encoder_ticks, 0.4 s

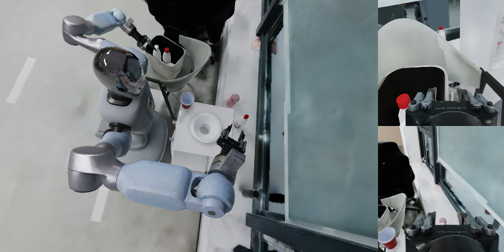R joints -65 -63 38 72 121 -22 -80, 474 -137 1203, 30 80 -52, 93 -36 -2, 42. L joints -23 77 84 -100 -60 -30 77, 6 496 702, 80 -32 -50, -42 -90 -10, 41. Camera 269 -379 1860, 5 32 -95, 98 15 10
1310,1329,2478,2865,3426,1797,1140,42,1784,2928,3006,914,1365,1707,2921,41

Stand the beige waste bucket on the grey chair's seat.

done
